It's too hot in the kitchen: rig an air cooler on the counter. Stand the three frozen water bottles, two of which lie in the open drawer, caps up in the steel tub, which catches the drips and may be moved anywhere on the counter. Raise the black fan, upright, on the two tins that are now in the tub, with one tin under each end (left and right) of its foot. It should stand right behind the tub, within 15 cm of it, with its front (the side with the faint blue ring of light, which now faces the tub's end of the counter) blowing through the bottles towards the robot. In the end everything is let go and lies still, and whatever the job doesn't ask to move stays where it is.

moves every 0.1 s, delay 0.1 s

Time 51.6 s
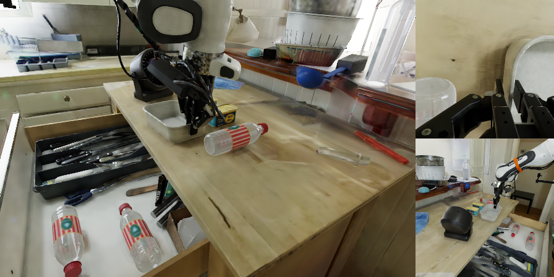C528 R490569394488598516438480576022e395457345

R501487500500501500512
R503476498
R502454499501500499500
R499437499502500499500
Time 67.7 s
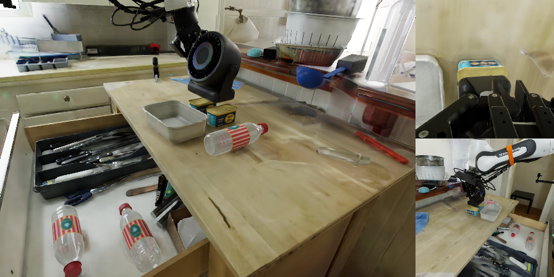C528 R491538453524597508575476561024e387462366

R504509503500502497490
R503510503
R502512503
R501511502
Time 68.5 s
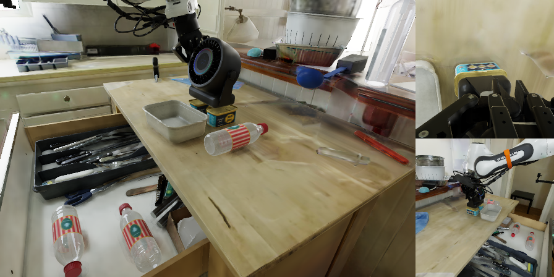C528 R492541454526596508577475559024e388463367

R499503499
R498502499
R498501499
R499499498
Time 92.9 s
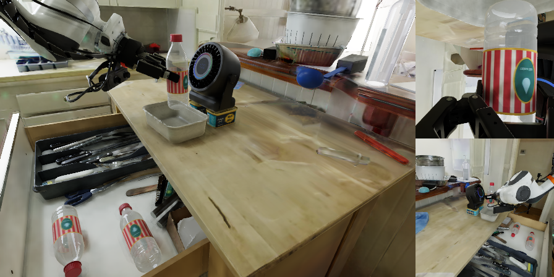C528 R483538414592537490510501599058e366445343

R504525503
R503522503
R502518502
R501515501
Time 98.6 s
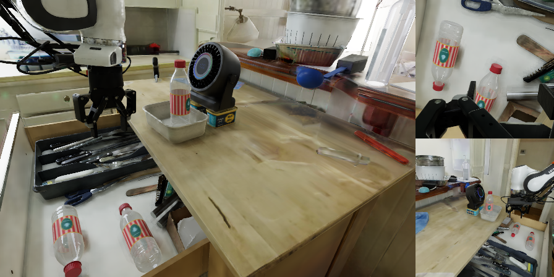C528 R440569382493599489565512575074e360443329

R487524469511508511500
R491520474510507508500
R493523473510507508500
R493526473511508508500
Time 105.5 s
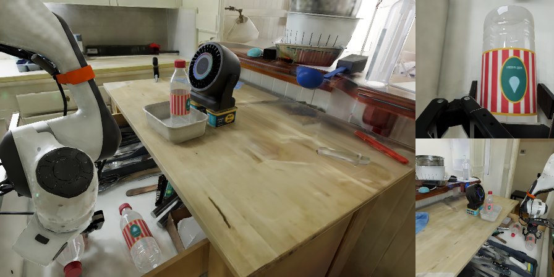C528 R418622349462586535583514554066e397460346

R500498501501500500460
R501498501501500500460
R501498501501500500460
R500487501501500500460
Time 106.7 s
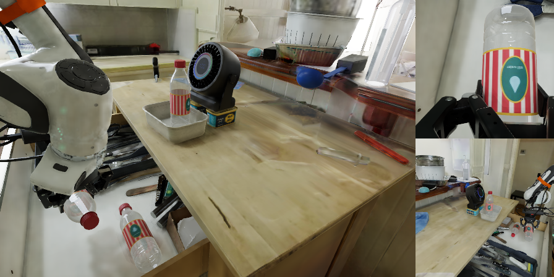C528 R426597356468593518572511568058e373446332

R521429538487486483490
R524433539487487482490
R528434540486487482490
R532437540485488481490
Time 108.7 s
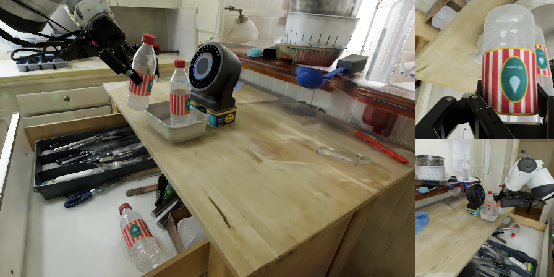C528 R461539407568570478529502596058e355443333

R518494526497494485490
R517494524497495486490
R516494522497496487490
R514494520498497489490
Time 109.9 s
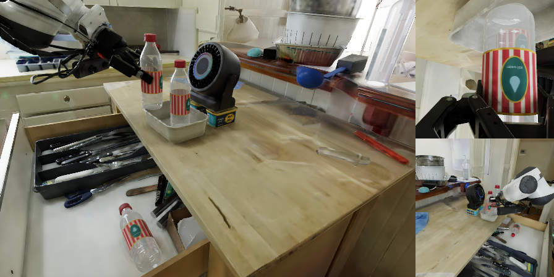C528 R466539413583553482520501598058e358443338

R507495512500499496490
R505498509
R503500505
hold
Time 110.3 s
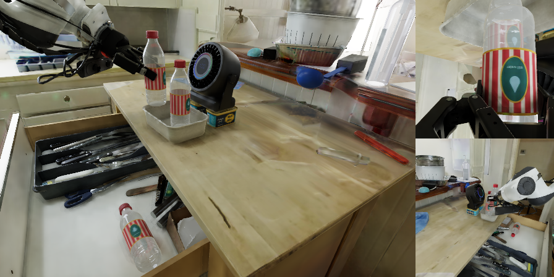C528 R468537416585550483519500598058e360444340

hold
R499499498
R499499498
R499499498
R499499498
R499499498
R499499498
R499499498
R499499498
R501507500
R503515501
R504526502
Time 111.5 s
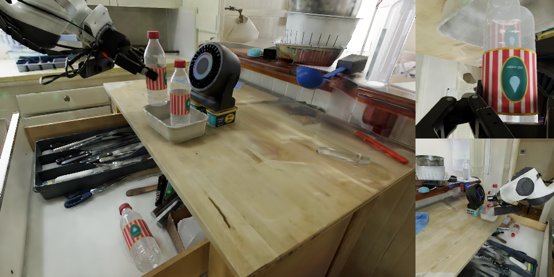C528 R468538417585549483519500598058e361444341

R504533502
R504531502
R503529502
R502525502
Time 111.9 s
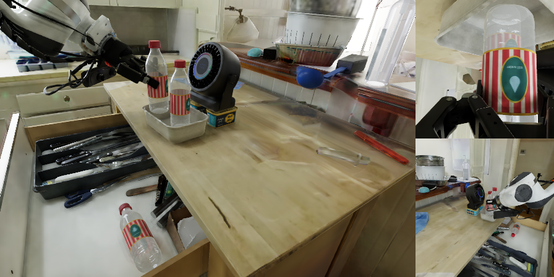C528 R469544417586549483519500598058e363445343

R502522502
R501520502
R501516502
R501515502
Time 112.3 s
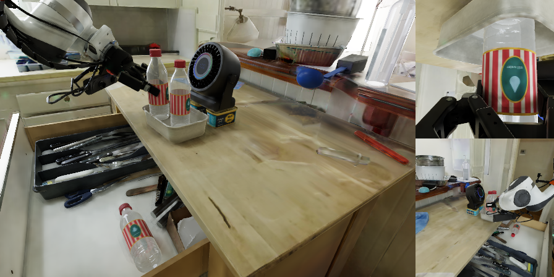C528 R469549417586549483519500598058e366446346

R501514501
R501515501
R500516501
R500514501
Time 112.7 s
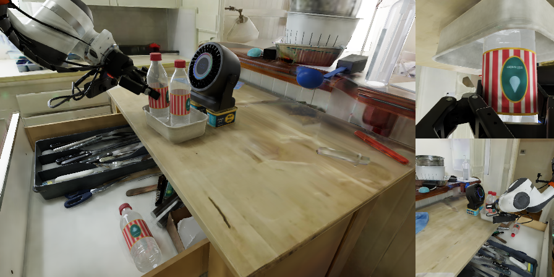C528 R469551417586549483519500598058e367446347

R500511501
R500508501
R501507501
R501506501
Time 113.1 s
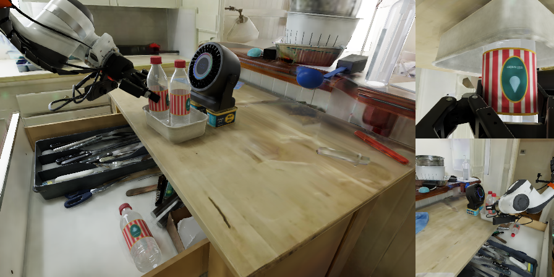C528 R469553417586549483519500598058e368447348

R501504501
R501502501
hold
hold
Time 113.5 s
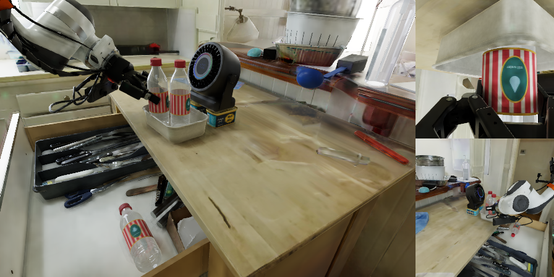C528 R469554417585549483519500598058e368447348

hold
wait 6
R499500500500500501522
R499500500499500501522
R500500500499500501522
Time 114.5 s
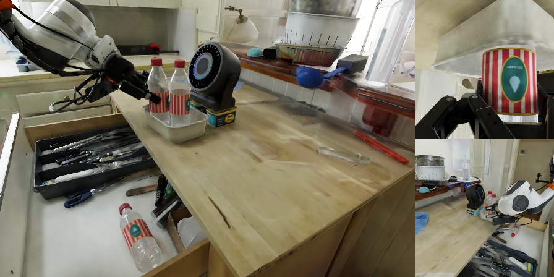C528 R469554417585549483519500598062e368447348

R499501499499500501514
R487499499499500502505
R477494500
R465487502498499503500
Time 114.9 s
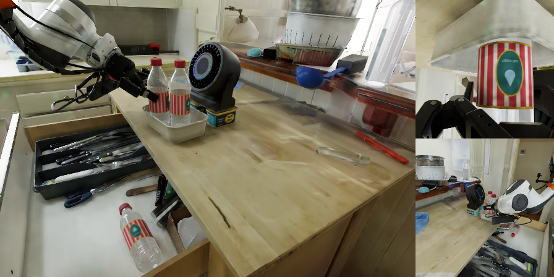C528 R469553419586549484519499598079e368447348

R455481502496498504500
R455480498496498503500
R460483494491494506500
R467489490487490509500
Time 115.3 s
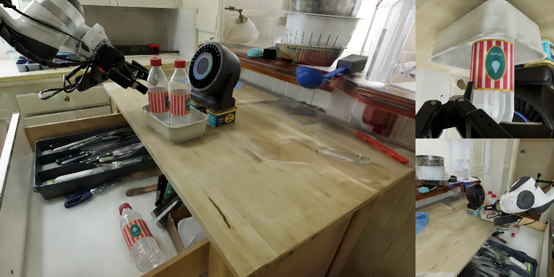C528 R460548423585551486515501599079e363445345

R473496486483487511500
R477501487481485512500
R479506487480484511500
R481508486480484511500
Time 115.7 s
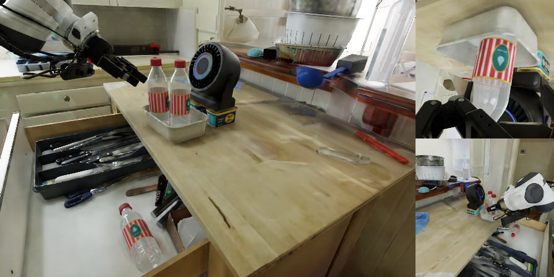C528 R453546422582556489501518598079e358444340

R482511485479484510500
R483512484479484509500
R484513483479484507495
R483514483479484507495
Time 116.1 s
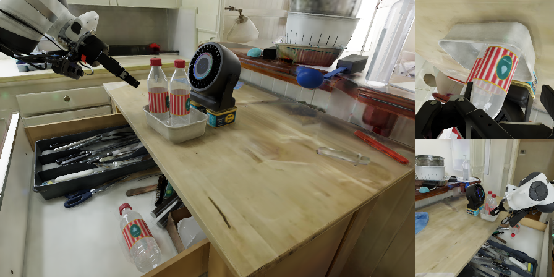C528 R450547421579560490483538591079e356443338

R483516481478484506500
R483516481478484506500
R483518479478484506500
R483519478478484506500
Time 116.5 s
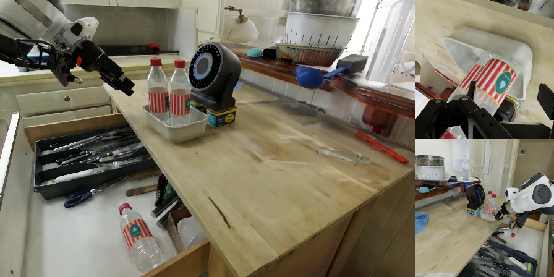C528 R447551417578562490466555576074e355443337

R483522476477484506500
R484523474477484506500
R485525472478484507500
R486526470478484508500
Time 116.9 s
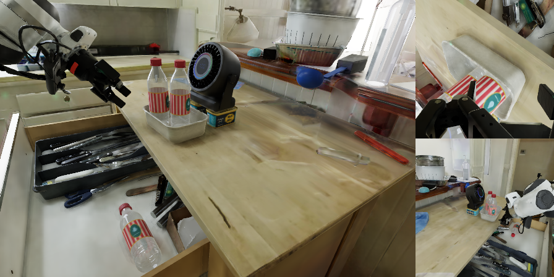C528 R443558412576563488452568556074e355443336

R488527468478484509500
R490528466479484510500
R493530464480484511500
R495531462480484512500
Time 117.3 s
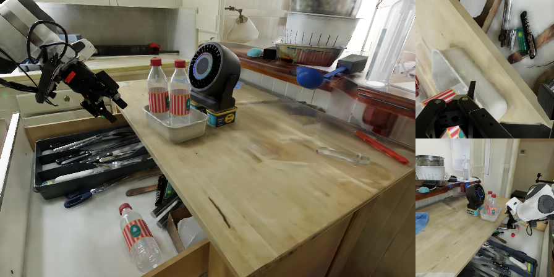C528 R440566405572567485439573532074e355443336

R498532459481484513500
R500533457481484514500
R503534456482485515500
R505535456482485515500
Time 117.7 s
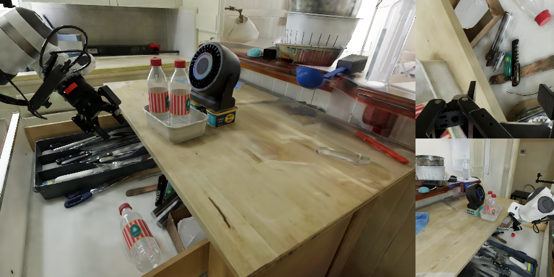C528 R440574394566573482427568507074e357443335

R503527467487489511500
R505527467488489512500
R506528466488488512500
R505525470490490511500
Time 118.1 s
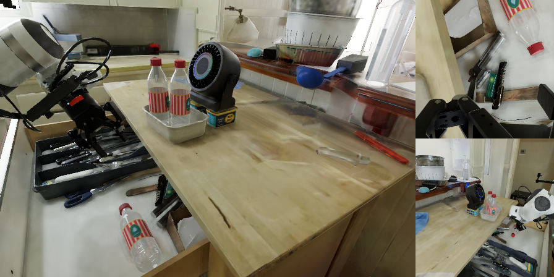C528 R442581384559578479420558488074e361443336

R507526466489490511500
R509528464489489512500
R508525468490490511500
R511526465490490512500
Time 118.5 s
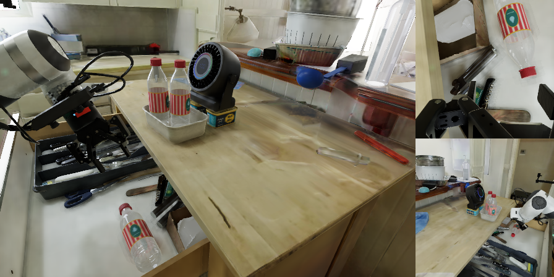C528 R445587375553581476416547473074e365444337

R513526465489489512500
R514524469490489511500
R515523471491490509500
R514521476493491508500
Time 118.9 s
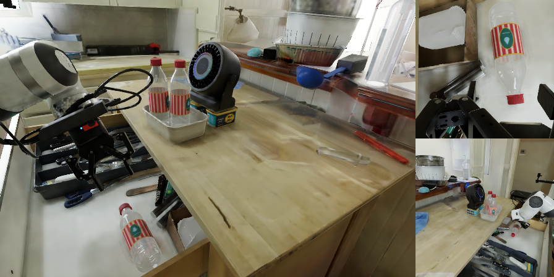C528 R448593365547583472415535460074e370445338

R512518479494492507500
R510516483495494506500
R508514486496495505500
R506511490497496504500
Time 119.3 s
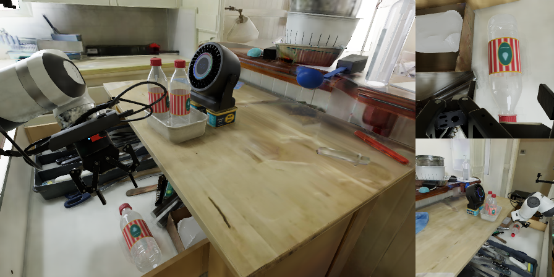C528 R452597358544584469417526451074e375447339

R505510491498497503500
R505509492498497503500
R505509491499497503500
R505509491499497503500
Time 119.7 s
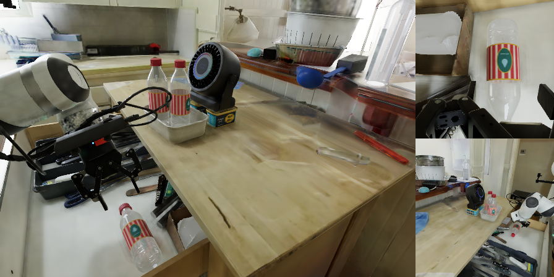C528 R453599356543584468418522448074e378448340

R504509491499498503500
R503507493499498502500
R501506496
R501505498
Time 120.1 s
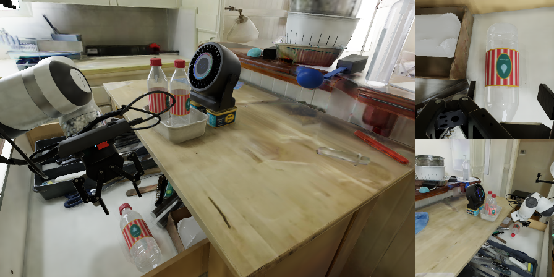C528 R454600354543584467419520445074e379448340

R500505498
R500504498
R500504498
R500504498
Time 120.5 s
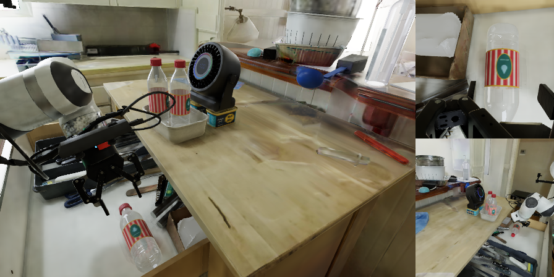C528 R454600354543584467419520445074e380449340

R500503499
hold
hold
hold
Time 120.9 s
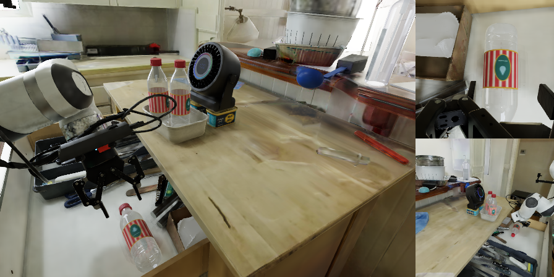C528 R455601353542585468419519445074e380449340

hold
hold
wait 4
R503509496
R506518493500501501500
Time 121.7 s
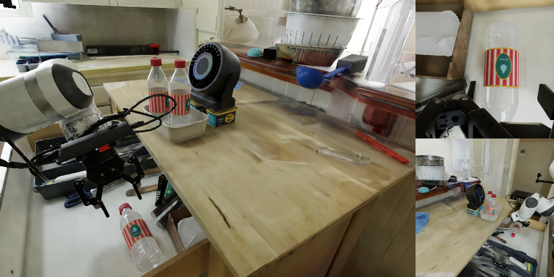C528 R455601353542585468419519445074e381449341

R509530491
R511537491
R511534493
R510532495
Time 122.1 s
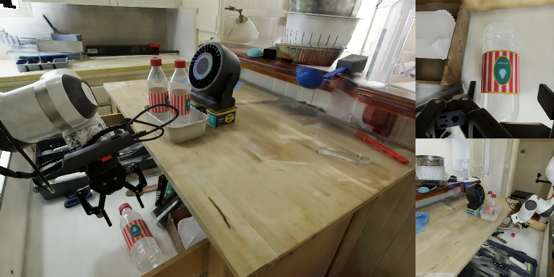C528 R456607351542585468419519445074e386452343

R510528496
R510524497
R509520497
R507515497
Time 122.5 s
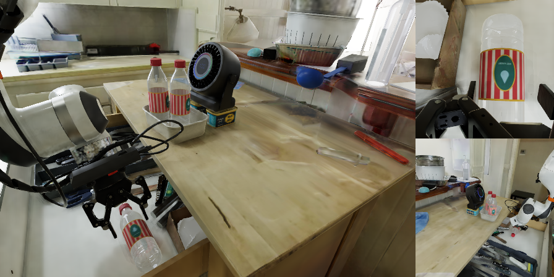C528 R458615350541585467419519445074e394457346

R506513497
R505511497
R505511497
R505511497
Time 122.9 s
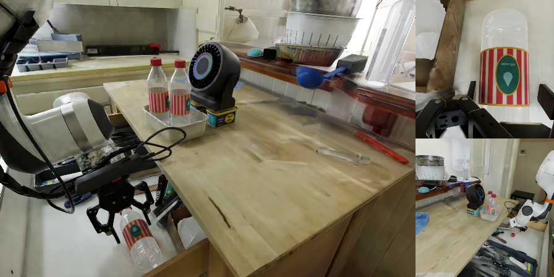C528 R460618350541585467418519445074e397460348

R505511497
R504508498
R503505498
R502503499
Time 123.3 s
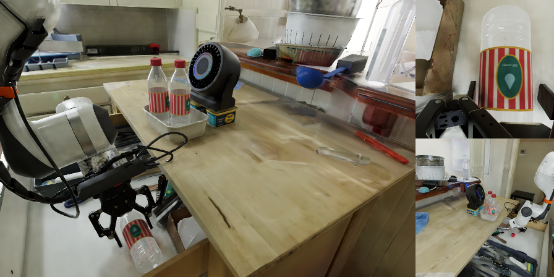C528 R460621349541585467418518445074e399462349

R502501499
R502500498
R501500498
R501500498
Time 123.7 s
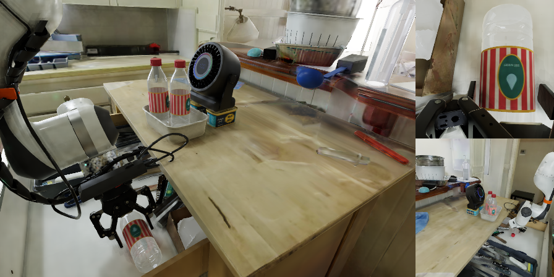C528 R461621349541585468418519445074e400462349

hold
hold
hold
hold
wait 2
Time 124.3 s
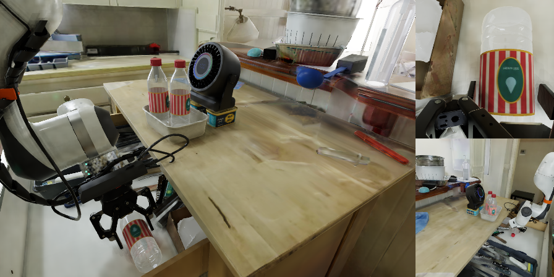C528 R461621349541585468418518445074e400463349

hold
hold
hold
R500500500499500500460
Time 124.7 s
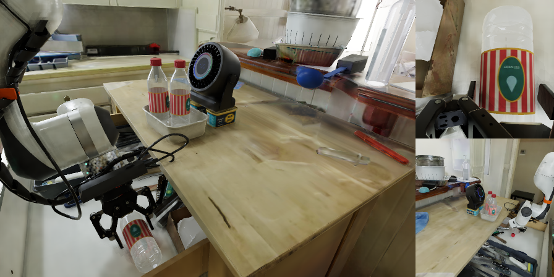C528 R461621349541585468419518445074e400463349

R500499500500500500460
R500499500500500500460
R500500499499500500460
R499500499499500500460
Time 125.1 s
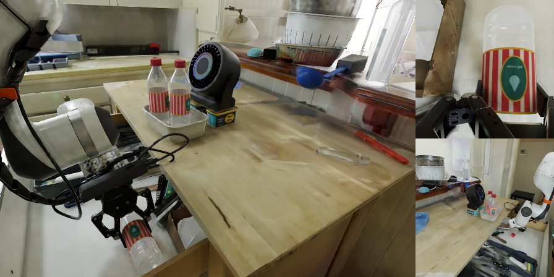C528 R461621349541585468419518445058e400463349

R499500499499500500460
R499488499499500500460
R499477499
R495455498500502500490
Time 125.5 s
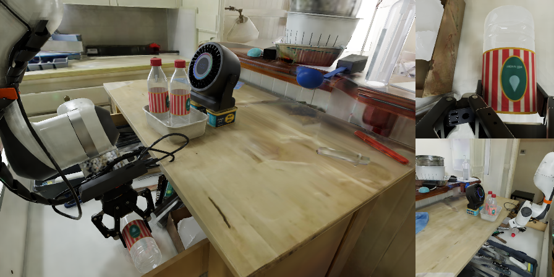C528 R461621349541585468419518445058e399462349

R490433497500504500490
R487414500502506500490
R487426499502505499490
R485422500502506499490
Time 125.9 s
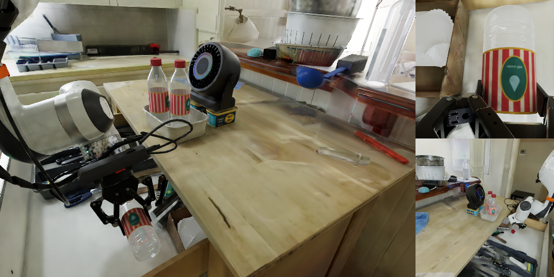C528 R461610351538586467416518450058e391456345

R487422503504507501490
R491416509505508503490
R498412518508508504490
R502411523510507505490
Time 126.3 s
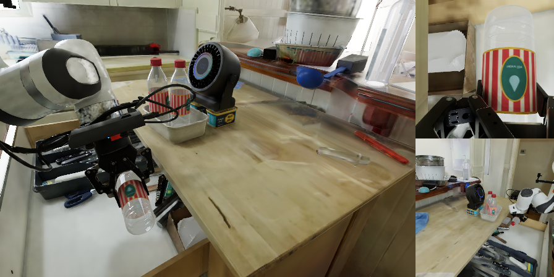C528 R461590353534589469411519459058e375447336

R506415528513507506490
R511418532515507507490
R515425535518506508490
R517431537521506509490
